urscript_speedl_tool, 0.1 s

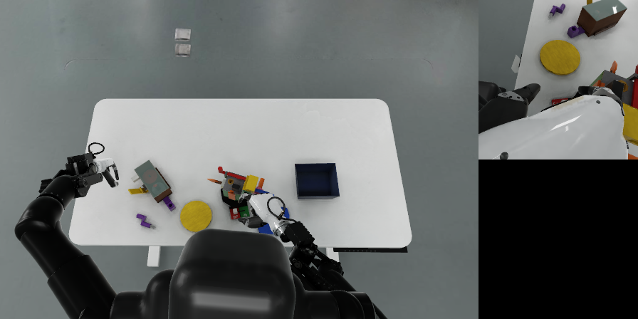R -15 1064 285, -76 64 6, -5 -16 99, 44, tips -18 110 204, -18 177 219, -32 110 174, -53 115 167, -72 125 156. L -438 1124 406, 42 87 -27, -27 41 87, 17, tips 30 118 189, 33 172 200, 39 126 149, 60 131 142, 82 135 135. Camera 1221, -2 92 40, 100 2 0

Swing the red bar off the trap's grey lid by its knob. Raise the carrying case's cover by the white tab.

speedl(in_tool([0.043, 0.031, -0.022, 0.08, 0.14, 0.01]), a=5) # right
rq_move(150) # right
set_thumb([0.000, 0.000, 0.000]) # right
set_index([-0.003, -0.014, 0.002]) # right
set_middle([0.000, 0.000, 0.000]) # right
set_ring([0.000, 0.000, 0.000]) # right
set_little([0.000, 0.000, 0.000]) # right
speedl(in_tool([0.004, 0.001, 0.002, 0.04, -0.14, -0.10]), a=5) # left
rq_move(161) # left
set_thumb([-0.001, -0.016, 0.002]) # left
set_index([0.000, 0.028, 0.003]) # left
set_middle([0.000, 0.000, 0.000]) # left
set_ring([0.000, 0.000, 0.000]) # left
set_little([0.000, 0.000, 0.000]) # left
